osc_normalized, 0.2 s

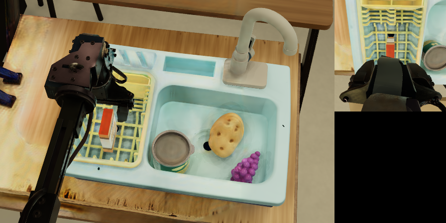R 346 14 158, 0 1 -100, 6 -100 -1, 51. Camera 19 -150 817, 46 9 -88, 19 -98 0

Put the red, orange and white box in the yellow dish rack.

done
